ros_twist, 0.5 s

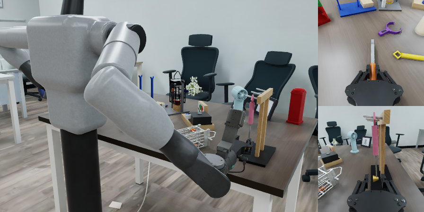R 211 -530 91, 100 3 0, 3 -100 -4, 31. L 315 237 30, 79 -36 -50, -42 -91 0, 14. Camera -606 -781 417, 79 56 -26, 58 -81 0

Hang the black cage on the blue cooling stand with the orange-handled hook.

right_twist: {linear: {x: 0.000, y: 0.000, z: 0.000}, angular: {x: 0.00, y: 0.00, z: 0.00}}
right_gripper: {position: 0.032}
left_twist: {linear: {x: 0.086, y: -0.080, z: 0.085}, angular: {x: 0.05, y: -0.12, z: -0.15}}
left_gripper: {position: 0.000}
